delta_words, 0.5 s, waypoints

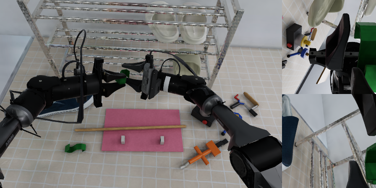R -48 524 455, -93 7 35, 10 -89 45, 41. L -61 498 405, 83 33 44, 12 -88 45, 21. Camera 764, 0 81 58, 100 0 0

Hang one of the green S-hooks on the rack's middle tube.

R right 1 down 1 away 3 cw 1 close 6 L tipaway 0 close 21
